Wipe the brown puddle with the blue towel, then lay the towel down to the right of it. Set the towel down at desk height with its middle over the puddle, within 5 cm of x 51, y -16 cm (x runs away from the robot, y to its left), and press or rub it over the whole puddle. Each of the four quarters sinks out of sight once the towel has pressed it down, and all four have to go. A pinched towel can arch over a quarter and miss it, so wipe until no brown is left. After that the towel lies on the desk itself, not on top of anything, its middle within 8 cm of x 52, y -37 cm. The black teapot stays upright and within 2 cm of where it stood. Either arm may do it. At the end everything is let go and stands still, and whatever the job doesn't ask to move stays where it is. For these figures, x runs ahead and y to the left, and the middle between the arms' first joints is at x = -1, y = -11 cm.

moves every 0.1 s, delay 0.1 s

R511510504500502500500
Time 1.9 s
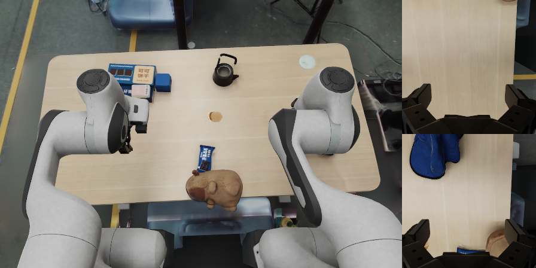C570 R570719334502600503501503400085e568638212 L444722333501600500501500400085e444637214

R521519508500504500500
R528525511499505500500
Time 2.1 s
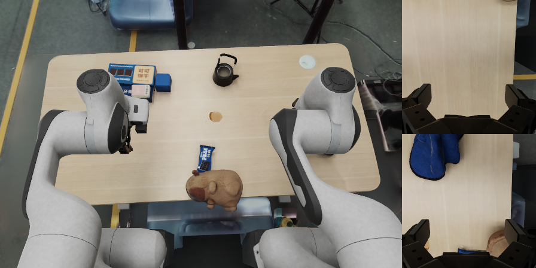C570 R573722335502600503498503400085e567637215 L444722333501600500501500400085e444637214

R526524511499504500500
R525521511500504500500
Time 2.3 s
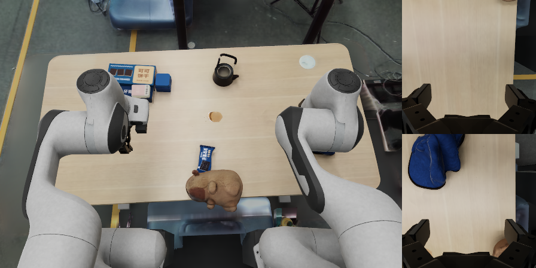C570 R577726337501600502495502400085e567635218 L444722333501600500501500400085e444637214

R526522511500504500500
R527524510500505501500
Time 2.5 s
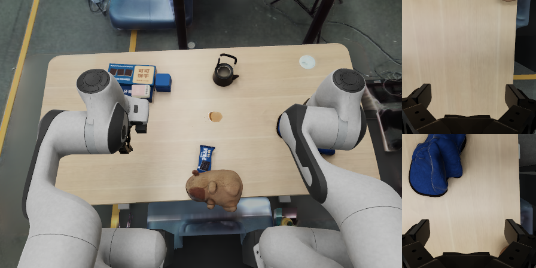C570 R584731339501600502491502400085e568633225 L444722333501600500501500400085e444637214

R526524511499505501500
R526522511500504500500
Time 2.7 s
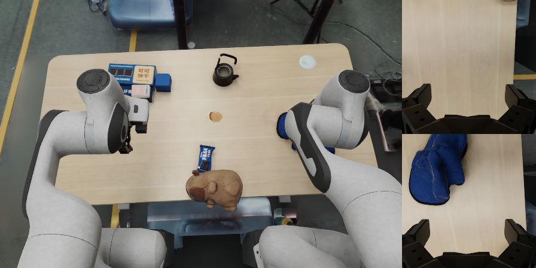C570 R588735341501600502488502401085e568632229 L444722333501600500501500400085e444637214

R526522512500504500500
R526523511500504500500
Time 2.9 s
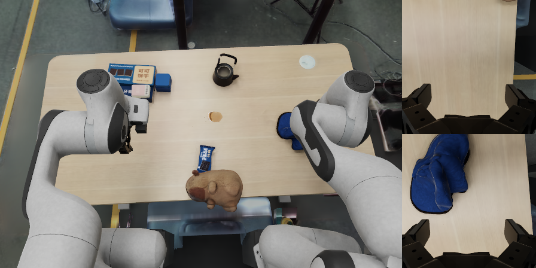C570 R594741344501600502484502401085e569630236 L444722333501600500501500400085e444637214

R527523510499504500500
R526523511499505500500
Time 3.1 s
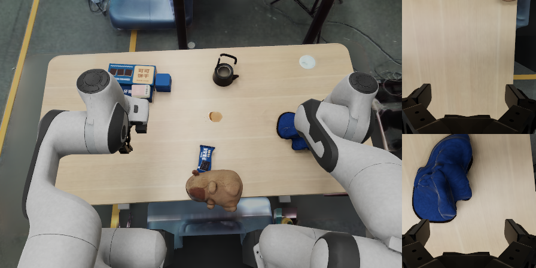C570 R598745345500600501481501402085e570629241 L444722333501600500501500400085e444637214

R525522511499505500500
R524521510500504500500
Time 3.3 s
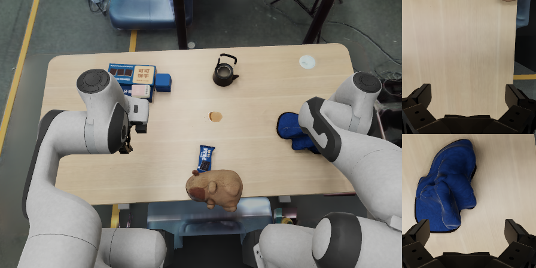C570 R603750347500600500477501403085e572629248 L444722333501600500501500400085e444637214

R516513508
R512510506500502500500
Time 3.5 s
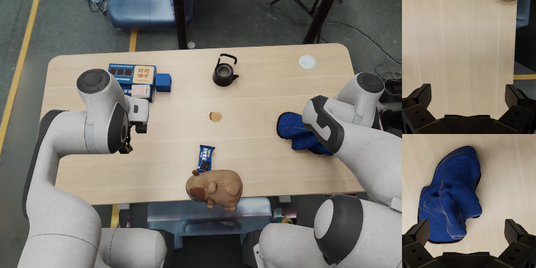C570 R608754349501600500475500403085e573629254 L444722333501600500501500400085e444637214

R510509505500502501500
R513511506500502501500
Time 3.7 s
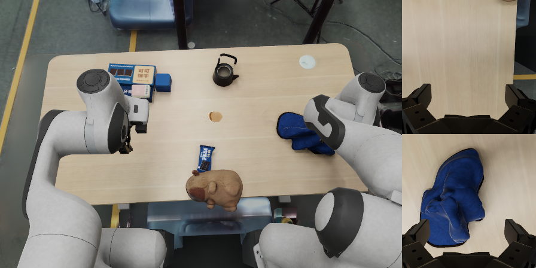C570 R610756351500600500473500404085e575629257 L444722333501600500501500400085e444637214

R511510505500502500500
R508506504
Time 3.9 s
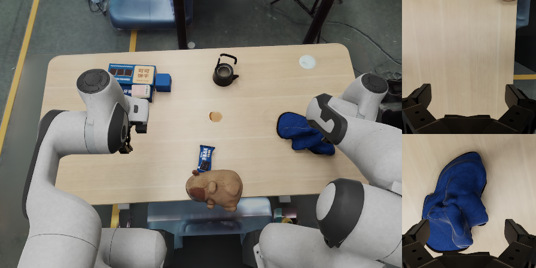C570 R612758351500600500472500404085e575630260 L444722333501600500501500400085e444637214

R506505503
R507505503500501500500
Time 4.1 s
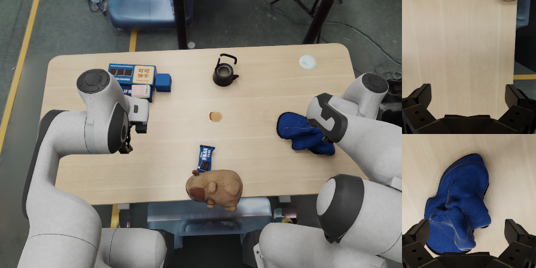C570 R613759352500600500471500404085e576630261 L444722333501600500501500400085e444637214

R507505503
R506505503
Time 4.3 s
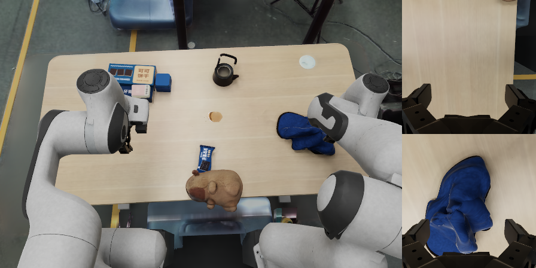C570 R615760353500600500470500405085e576630263 L444722333501600500501500400085e444637214

R505505503500501500500
R503503502
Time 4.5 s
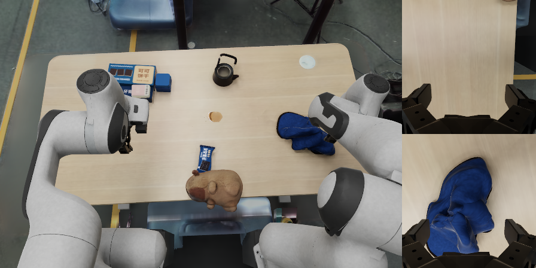C570 R616761353500600500470500405085e577631264 L444722333501600500501500400085e444637214

R501501502
hold
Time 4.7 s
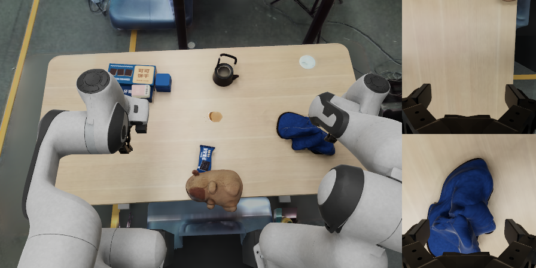C570 R616761353500600500470500405085e577631265 L444722333501600500501500400085e444637214

hold
R501511502
R502523503
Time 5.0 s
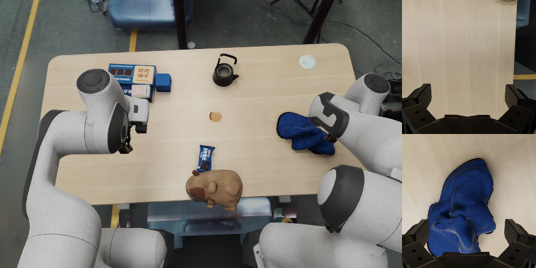C570 R616762353500600500469500405085e577631267 L444722333501600500501500400085e444637214

R503535504
R503538504
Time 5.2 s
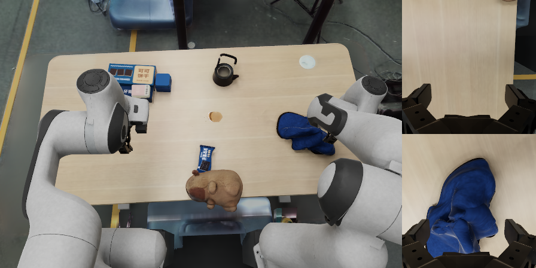C570 R616767354500600500469500405085e578632270 L444722333501600500501500400085e444637214

R502525504
R501523503
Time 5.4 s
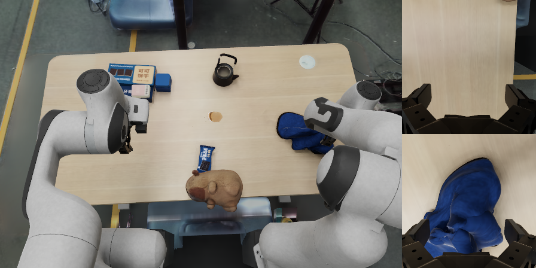C570 R617775354500600500469500405085e579634276 L444722333501600500501500400085e444637214

R500525502
R500532501
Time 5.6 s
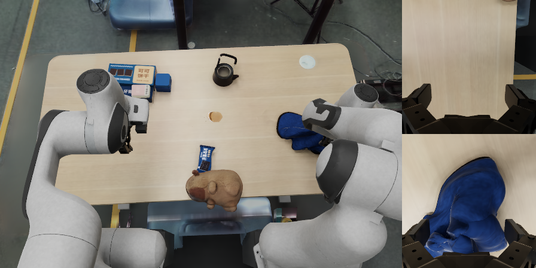C570 R617779354500600500469500405085e580636280 L444722333501600500501500400085e444637214

R501531501
R501521502
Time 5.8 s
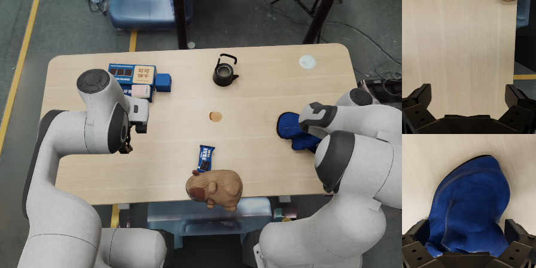C570 R617786354500600500469500405085e581638285 L444722333501600500501500400085e444637214

R500515502
R500514501
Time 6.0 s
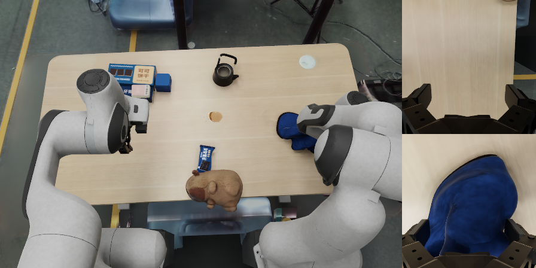C570 R617790354500600500469500405085e582640289 L444722333501600500501500400085e444637214

R500515501
R500511500
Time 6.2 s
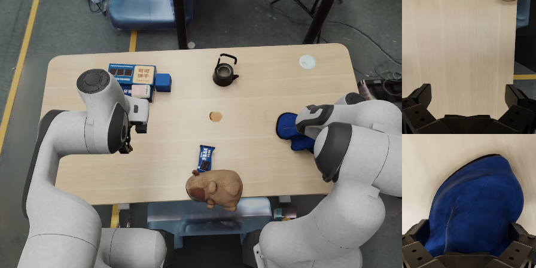C570 R617793355500600500469500405085e583641291 L444722333501600500501500400085e444637214

R499508500
R499507499499500501460
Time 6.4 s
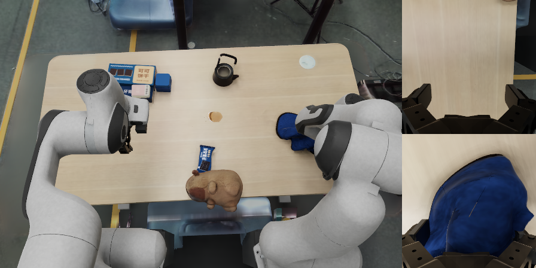C570 R617793355500600501469501405085e583642292 L444722333501600500501500400085e444637214

R499506499499500501460
R499505499499500500460
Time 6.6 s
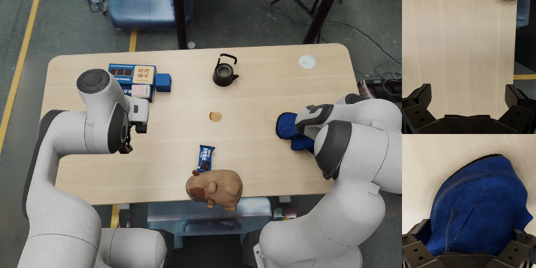C570 R617793355500600500469500405073e583642292 L444722333501600500501500400085e444637214

R499506498499500500460
R499505499500500500460
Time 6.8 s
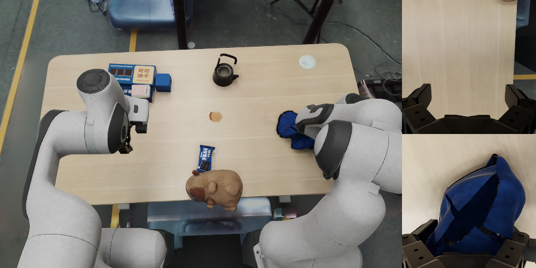C570 R617793355500600500469500405068e583642292 L444722333501600500501500400085e444637214

R499504499500500500460
R499504499500500500460
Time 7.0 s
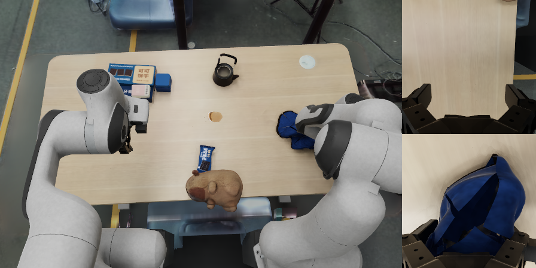C570 R617793355500600500469500405068e583642292 L444722333501600500501500400085e444637214

R499504499
R499504499
R499504499
R499504499
R499493499
R499483499
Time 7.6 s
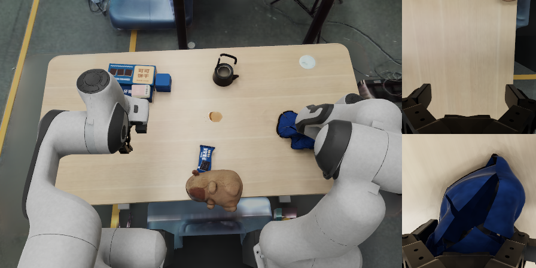C570 R617793355500600500469500405068e583642291 L444722333501600500501500400085e444637214

R496470500
R494465500
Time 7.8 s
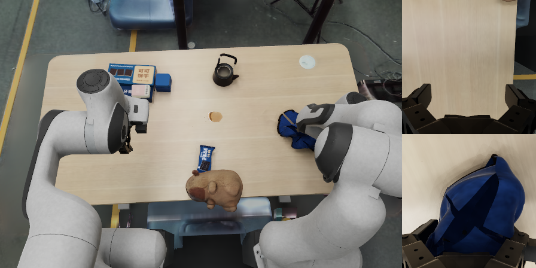C570 R617787355499600500469500405068e582639287 L444722333501600500501500400085e444637214

R488466501
R485468501
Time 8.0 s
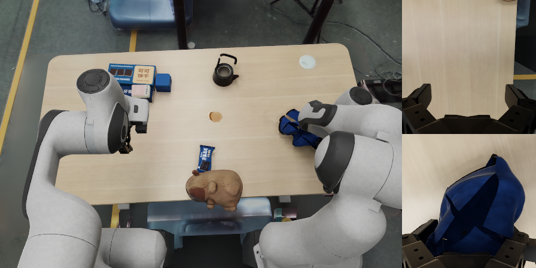C570 R615782356499600500469500405068e580637283 L444722333501600500501500400085e444637214

R490482500
R498494499
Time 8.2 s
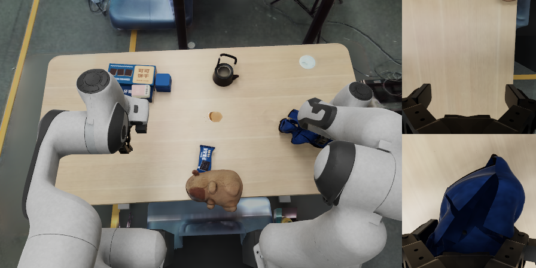C570 R612776356499600500469500405068e578635278 L444722333501600500501500400085e444637214

R503504498
R502502500
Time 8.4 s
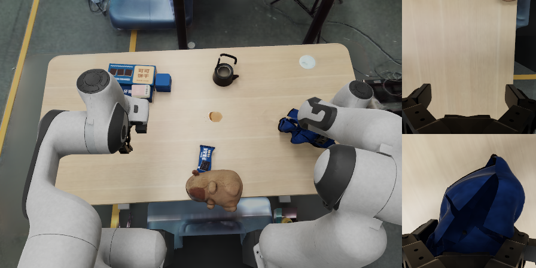C570 R612776355499600500469500405068e578634277 L444722333501600500501500400085e444637214

hold
hold
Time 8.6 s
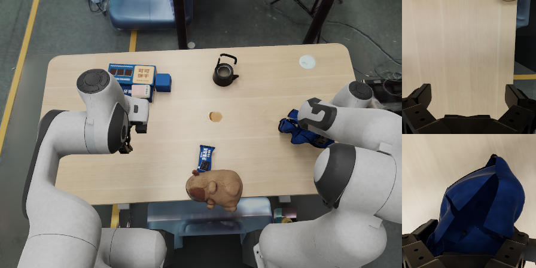C570 R612775356500600500469500405068e578634277 L444722333501600500501500400085e444637214

hold
hold
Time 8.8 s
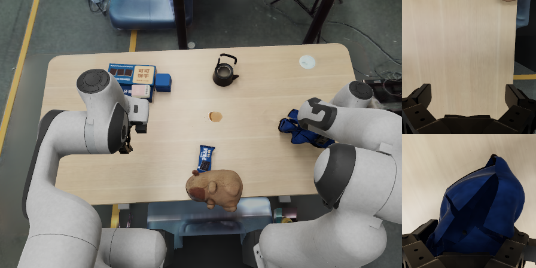C570 R612775356500600500469500405068e578634277 L444722333501600500501500400085e444637214

hold
R489500507500495500490
R478500513500491500490
R468501519500490500490
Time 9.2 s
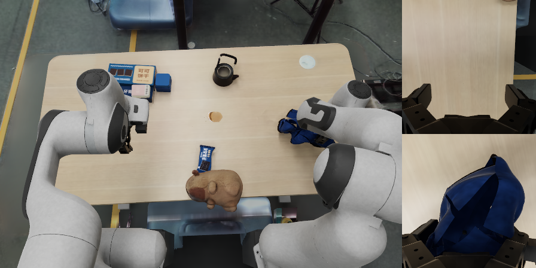C570 R610775357500600500474500404068e578634277 L444722333501600500501500400085e444637214

R469501518500489500490
R471501518500489500490
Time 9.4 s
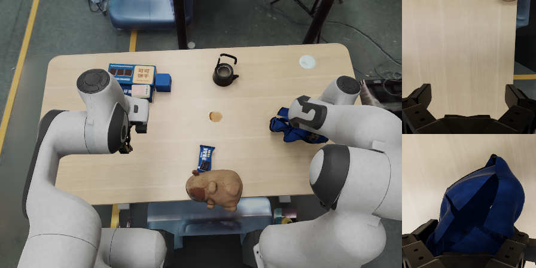C570 R601775361500600500484500401068e576635279 L444722333501600500501500400085e444637214

R483501511500494500490
R482501512500493500490
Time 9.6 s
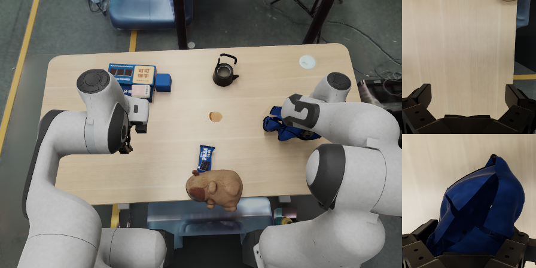C570 R595775364500600500489500401068e575635280 L444722333501600500501500400085e444637214

R479501514500490500490
R467500520500488500490
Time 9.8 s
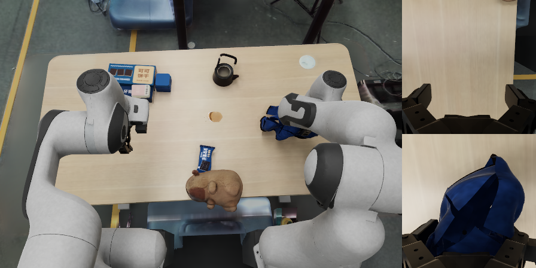C570 R592775366500600500497500400068e574635281 L444722333501600500501500400085e444637214

R478501512499493500490
R483502511499494500490
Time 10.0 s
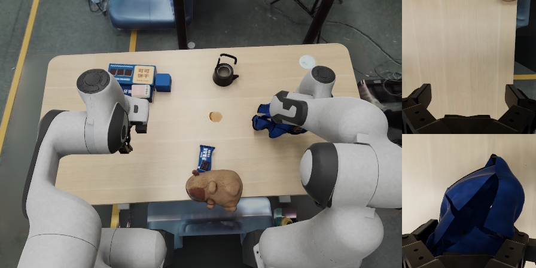C570 R585775369500600500503500400068e573636282 L444722333501600500501500400085e444637214

R480501514500491500490
R467501520500488500490
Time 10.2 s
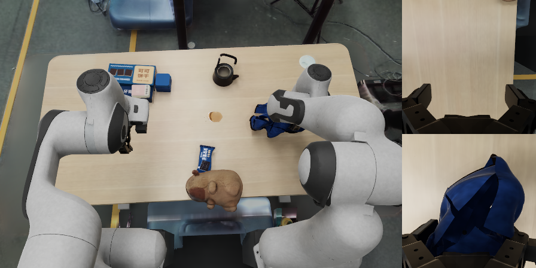C570 R582775372500600500510500400068e572636284 L444722333501600500501500400085e444637214

R478501512500493500490
R484501511500493500490
